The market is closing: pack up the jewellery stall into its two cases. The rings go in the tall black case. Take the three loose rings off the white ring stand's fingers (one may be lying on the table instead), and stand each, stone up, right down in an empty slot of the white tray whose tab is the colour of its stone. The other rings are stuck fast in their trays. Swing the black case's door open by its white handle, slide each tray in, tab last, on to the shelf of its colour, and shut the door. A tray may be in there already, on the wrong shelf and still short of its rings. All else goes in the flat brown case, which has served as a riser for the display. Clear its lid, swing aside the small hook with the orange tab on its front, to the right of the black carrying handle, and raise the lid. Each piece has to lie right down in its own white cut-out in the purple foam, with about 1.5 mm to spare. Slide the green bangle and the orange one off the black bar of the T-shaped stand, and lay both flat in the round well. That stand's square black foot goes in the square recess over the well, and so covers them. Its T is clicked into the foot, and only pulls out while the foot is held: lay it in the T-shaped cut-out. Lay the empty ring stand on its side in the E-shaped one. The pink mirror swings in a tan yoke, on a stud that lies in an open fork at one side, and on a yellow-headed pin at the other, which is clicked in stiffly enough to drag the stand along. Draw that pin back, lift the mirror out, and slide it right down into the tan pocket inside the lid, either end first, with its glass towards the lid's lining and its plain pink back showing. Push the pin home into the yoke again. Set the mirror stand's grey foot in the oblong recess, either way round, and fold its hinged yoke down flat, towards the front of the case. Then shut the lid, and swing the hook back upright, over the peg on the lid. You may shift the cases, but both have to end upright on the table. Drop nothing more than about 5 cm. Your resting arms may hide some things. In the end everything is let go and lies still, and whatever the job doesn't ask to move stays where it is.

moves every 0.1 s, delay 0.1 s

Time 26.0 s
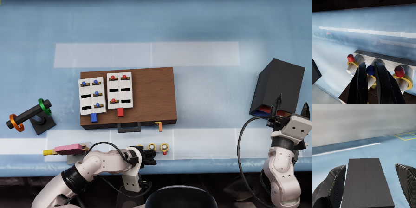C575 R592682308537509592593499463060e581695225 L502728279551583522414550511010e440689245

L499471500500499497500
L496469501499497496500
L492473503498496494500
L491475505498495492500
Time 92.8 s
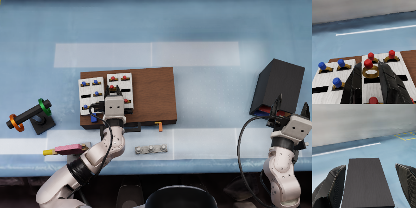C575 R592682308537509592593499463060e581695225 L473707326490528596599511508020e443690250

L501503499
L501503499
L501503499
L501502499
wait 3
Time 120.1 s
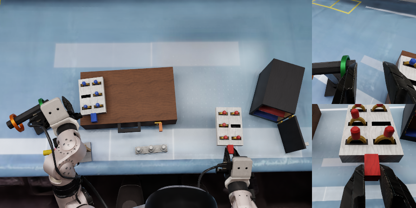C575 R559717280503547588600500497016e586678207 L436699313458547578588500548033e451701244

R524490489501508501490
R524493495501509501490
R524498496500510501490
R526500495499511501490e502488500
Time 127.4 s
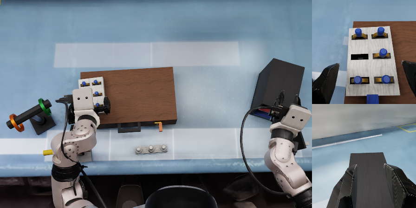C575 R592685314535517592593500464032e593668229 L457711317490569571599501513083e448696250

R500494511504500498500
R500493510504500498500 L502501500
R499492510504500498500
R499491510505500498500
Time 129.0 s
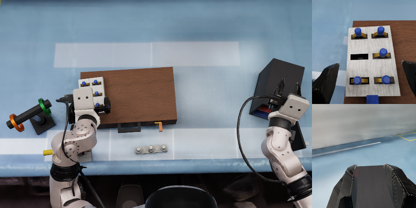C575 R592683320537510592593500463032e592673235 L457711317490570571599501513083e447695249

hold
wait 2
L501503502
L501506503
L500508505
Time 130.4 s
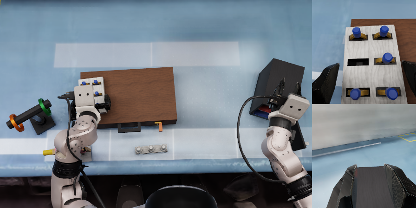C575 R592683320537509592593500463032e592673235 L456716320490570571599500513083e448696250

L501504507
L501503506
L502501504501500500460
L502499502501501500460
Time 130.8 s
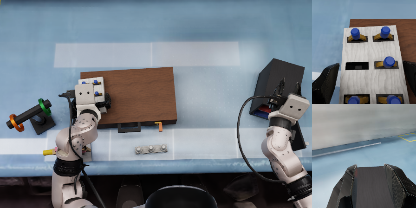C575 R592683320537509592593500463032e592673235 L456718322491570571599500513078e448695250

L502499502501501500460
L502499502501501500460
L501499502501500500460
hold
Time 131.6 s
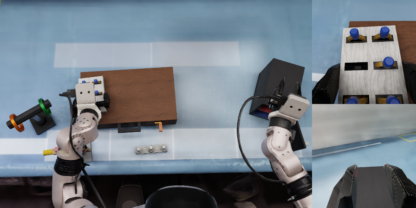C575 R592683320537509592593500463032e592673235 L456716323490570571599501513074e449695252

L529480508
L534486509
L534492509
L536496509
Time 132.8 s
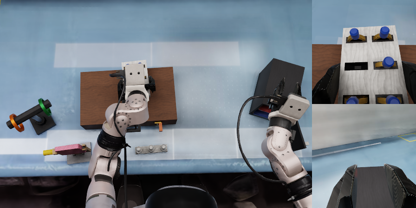C575 R592683320537509592593500463032e592673235 L491710333492570571599499511074e471694268

L523505509
L520503507
L517501506
L514500505
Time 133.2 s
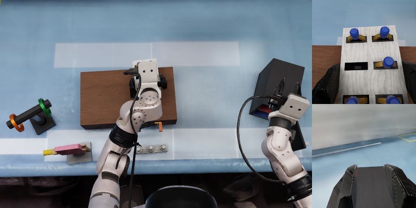C575 R592683320537509592593500463032e592673235 L498713335491570570599500512074e476692269

L512500505
L511500504
L511499504
L511498504
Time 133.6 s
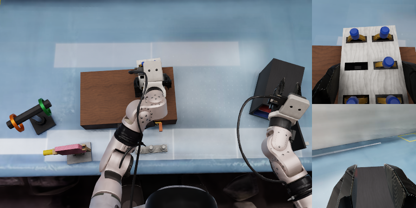C575 R592683320537509592593500463032e592673235 L501714336491571570599501513074e478692270

L512498504
L509497503
L506496502
L506494502
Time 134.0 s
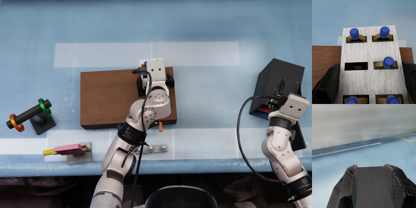C575 R592683320537509592593500463032e592673235 L503716337490571570599501513074e480691270

L505494502
L504494502
L505494501
L504495501
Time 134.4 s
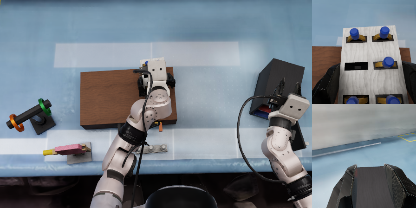C575 R592683320537509592593500463032e592673235 L503715337491570571599501512074e480691270

L502497501
L501498501
hold
hold
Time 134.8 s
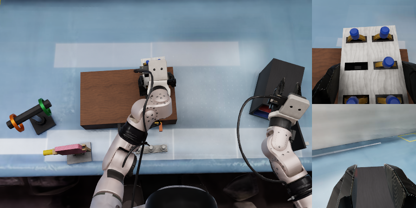C575 R592683320537509592593500463032e592673235 L504714337491570571599501512074e480691271

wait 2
L500503499499501500490
L500506498
L501508497
L500510497
L499511499
L499509499
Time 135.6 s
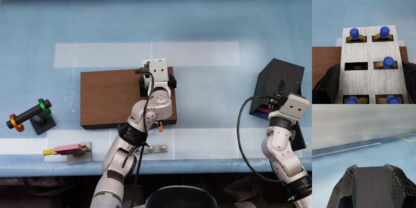C575 R592683320537509592593500463032e592673235 L504716337492570571599501510074e480691270

L498507499498499500514
L498506498498499500511
L498505499498499500510
L498504499
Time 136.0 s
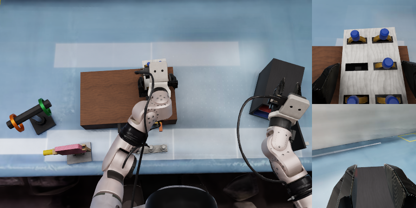C575 R592683320537509592593500463032e592673235 L504717337492569572599500511082e480692270

L498505498
L499503498
L500503499
L500503499
L500502499
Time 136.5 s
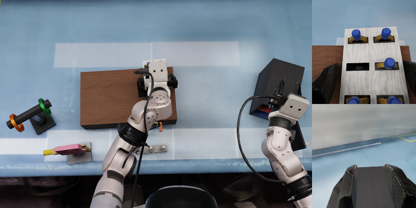C575 R592683320537509592593500463032e592673235 L504717337491570571599501511083e480692270

hold
hold
L501489491
L501478483
L497467480502500500500
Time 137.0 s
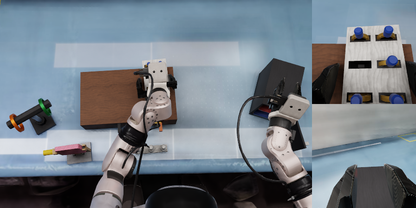C575 R592683320537509592593500463032e592673235 L503716335490570570599502512083e480692270

L491463481503498500500
L478471489505495501500
L467479497506493501500
L462484502506492502500
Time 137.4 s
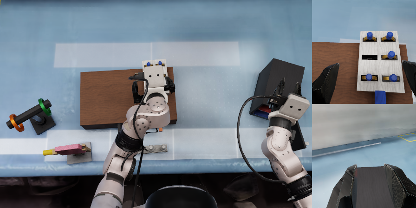C575 R592683320537509592593500463032e592673235 L499705330488568573599501515083e479694268

L459486501507491502500e491506495
L460488499507490502500e493508492
L456489498508489503500
L457488497508490503500
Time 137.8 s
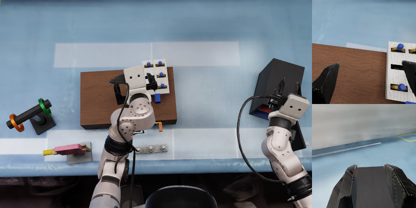C575 R592683320537509592593500463032e592673235 L486701330479562576597501526083e475696266

L457490495508490503500
L459492492508490502500
L458493491508490502500e491509487
L461493491507491502500e494509488
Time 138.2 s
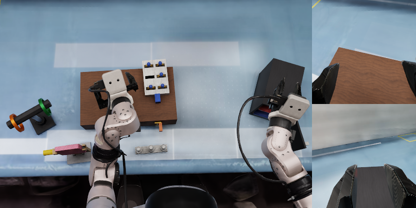C575 R592683320537509592593500463032e592673235 L471699328468554578593501537083e469698263

L460494489506492502500
L459496486504494503500
L458496485504495502500
L461498484503497501500
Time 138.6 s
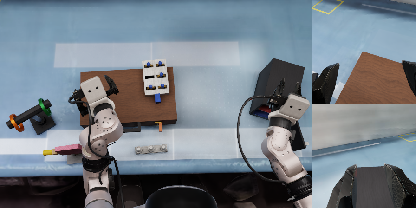C575 R592683320537509592593500463032e592673235 L457698324459549577589501546083e465701258

L465500483
L470500484e483501483
L476500487
L480501489
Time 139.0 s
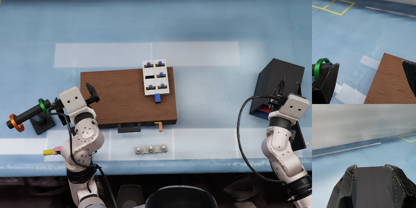C575 R592683320537509592593500463032e592673235 L445698319458547577588500548083e458702252

L483501490
L486501491
L489501492
L490502493
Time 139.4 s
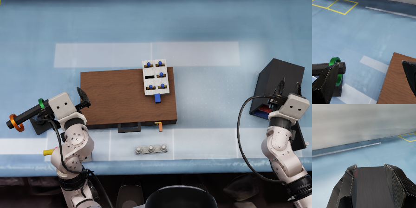C575 R592683320537509592593500463032e592673235 L440698316458547578588499548083e455702248

L491502494
L491502494
L491501494
L491500495
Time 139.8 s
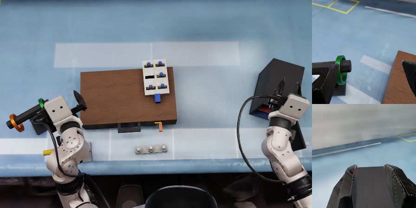C575 R592683320537509592593500463032e592673235 L437699314459547578588499547083e453702245

L494500496
L496500498
L498500498
L498501499
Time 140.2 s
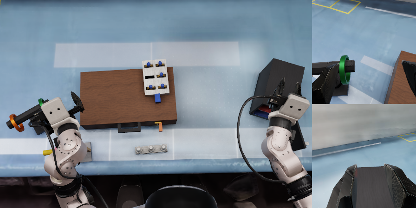C575 R592683320537509592593500463032e592673235 L436699313458547578588499548083e452702244

L498501499
L498501499e495498496
L498501499e495498496
hold
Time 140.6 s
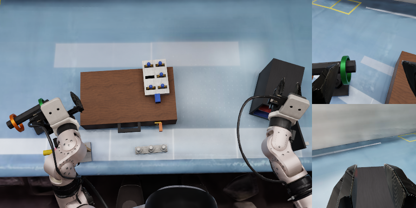C575 R592683320537509592593500463032e592673235 L436698313458546578588500548083e452701244

hold
hold
hold
R499492510
R499484520
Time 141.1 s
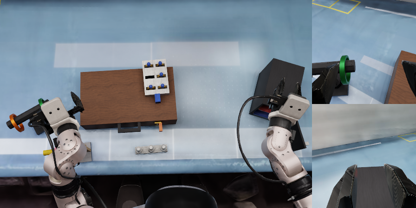C575 R592682321537508593593500463032e592673236 L436699313459547578588499547083e451701243

R499484526
R501490525496501500500
R502498516496501500500
R503504506496501500500
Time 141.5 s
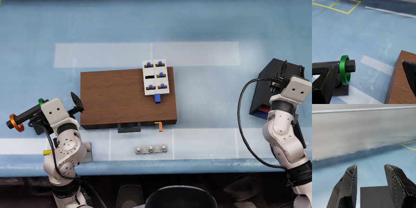C575 R591673330537506593593501463032e591673243 L436699313458547578588499547083e451701243

R502507500497500500500
R500504500
R500503500
hold
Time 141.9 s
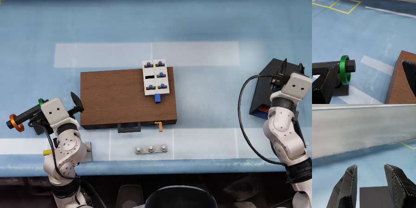C575 R591675330537508593593500463032e591673244 L436699313458547578588500547083e451701243

hold
R497505500498500500500e499501501
R489515500495499502500e498507503
R477530501491497504500e494515507
R461543500488495506500e490522510
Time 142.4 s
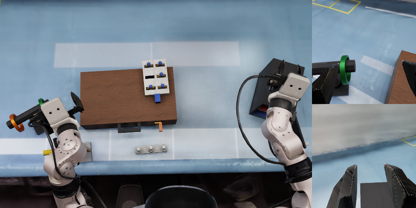C575 R589678330536512592593500464032e590675245 L436699313458547578588500547083e451701243

R447551497485493506500e485527513
R433553493484490505500e480530515
R423549488484487504500e475532516
R416541483485485501500e471531516
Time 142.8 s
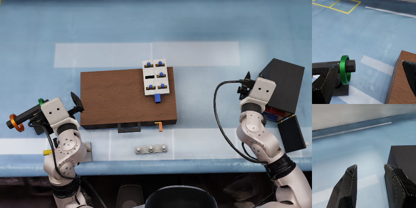C575 R570697329525533591596504472032e584684249 L436699313458547578588500547083e451701243

R412530478487482499500e467528516
R413519475491481498500e465525515
R419509472495481497500e465521512
R428500473498482497500e466517510
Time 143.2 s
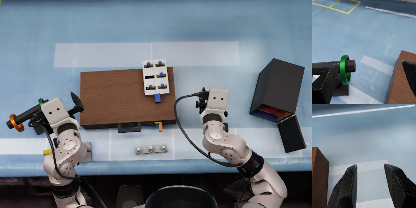C575 R537708321504548588600503494032e572695255 L436699313458547578588500547083e451701243

R440494475500484497500e470512508
R454492479502487497500e476508506
R470493485502491498500e484505503
R484495491502495498500e492502502
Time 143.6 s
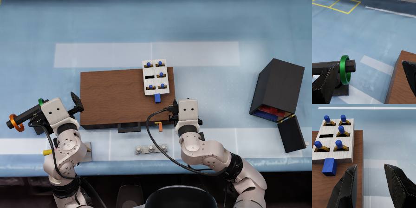C575 R522706315493548587600501508032e563698257 L436699313458547578588500547083e451701243

R491496496502497499500
R493497497
R494497498
R495497498
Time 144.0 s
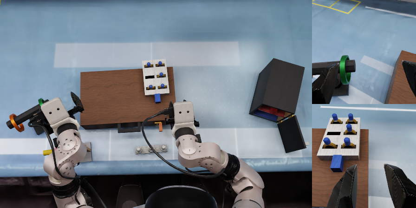C575 R520706314492548587600499510032e562699258 L436699313458547578588500547083e451701243

R495497498
R495497498
R497498499
hold
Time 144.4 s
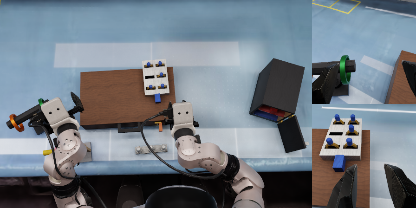C575 R519705313491547588599499511032e562699258 L436699313458547578588500547083e451701243

hold
R490506500
R482510499
R479514499
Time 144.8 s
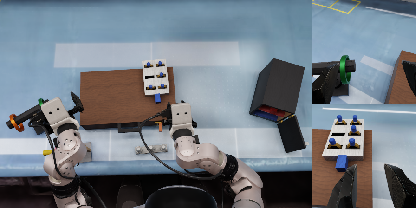C575 R517706313490546588599500511032e561699258 L436699313458547578588500547083e451701243

R488510500
R490509500
R490508500
R488508500
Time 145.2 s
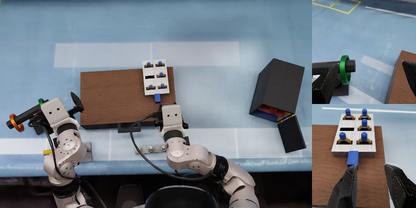C575 R511710313491547588599499511032e556701257 L436699313458547578588500547083e451701243

R491507500e489505495
R492506500e489505494
R494506500
R496506501
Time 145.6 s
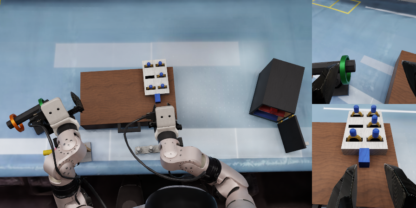C575 R508711313490546588599500511032e552702257 L436699313458547578588500547083e451701243

R494506499
R494505498
R497504499
R499503499
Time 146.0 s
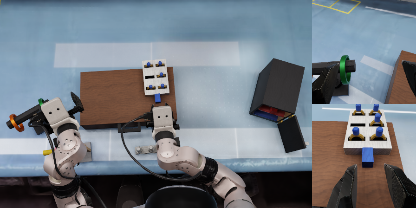C575 R507712313491546588599499510032e551702256 L436699313458547578588500547083e451701243

R499502499
R499502499
R499502499
R499502499
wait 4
R499504505
R497506510500501501500
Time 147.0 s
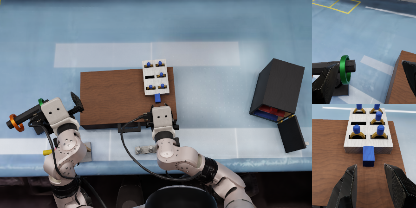C575 R506713313491547588599499511032e551702256 L436699313458547578588500547083e451701243

R497506513
R497504512501502501500
R499503511
R500502510
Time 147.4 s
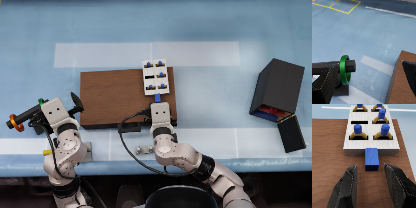C575 R505716316492547588600500509032e549702257 L436699313458547578588500547083e451701243

R500502510
R500501510
R500501509
R501499506501500500468
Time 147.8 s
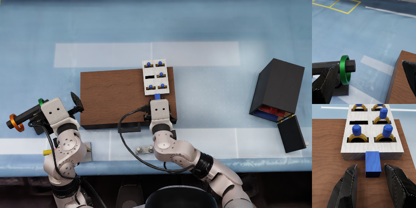C575 R505717319492547588600500509032e549702258 L436699313458547578588500547083e451701243

R501498504501500500468
R500498502500500500481
R500498502500500500485
R500498502500500500485
